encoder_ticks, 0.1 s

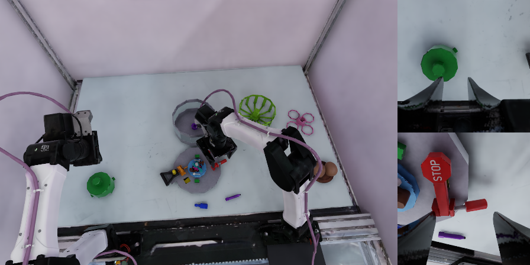R joints 37 114 85 -57 -2 9, 276 -90 51, 2 5 -100, 46 -89 -3, 68. L joints 5 66 67 -61 2 5, 249 329 204, 50 0 -86, 1 -100 1, 27. Camera -91 5 923, 49 -2 -87, -7 -100 -1
2471,3350,3010,1394,2028,2152,68,2110,2804,2807,1357,2070,2102,27

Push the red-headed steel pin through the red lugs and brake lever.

2430,3270,2965,1400,1973,2019,68,2110,2804,2807,1357,2070,2102,28
